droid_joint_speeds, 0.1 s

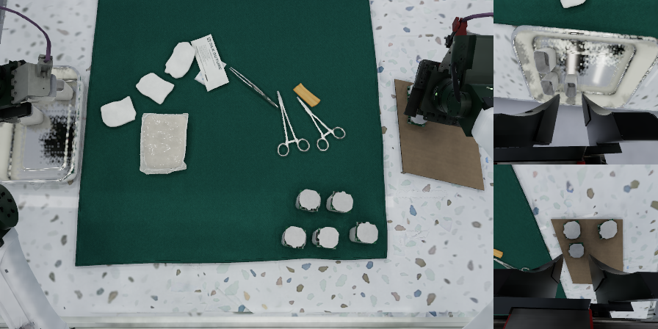R joints -2 118 85 -29 6 9, 466 -329 51, 48 -11 -87, -23 -97 0, 54. L joints 20 149 149 -92 15 105, 466 464 74, 7 -26 -96, -99 -10 -4, 45. Camera 160 8 843, 24 2 -97, 0 -100 -2

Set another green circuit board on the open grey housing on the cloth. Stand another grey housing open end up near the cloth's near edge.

[0.00, 0.13, -0.09, 0.23, 0.00, 0.00, 0.37, -0.01, -0.06, -0.36, 0.45, -0.03, -0.15, 0.49]
